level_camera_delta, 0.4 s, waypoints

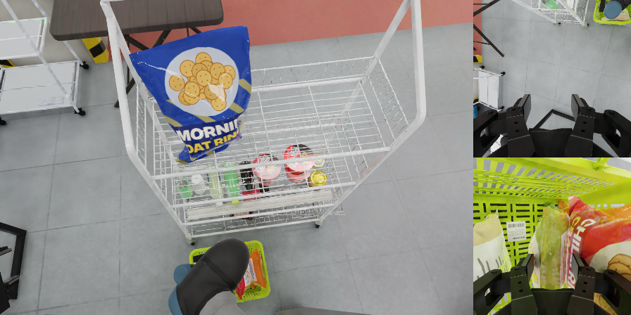R -52 1466 106, 51 86 8, 85 -52 13, 48. L -461 649 59, -9 91 41, 27 42 -87, 50. Camera 1651, 0 91 42, 100 -1 0

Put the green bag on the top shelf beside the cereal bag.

R504505498500500500501 L500500500500500500499
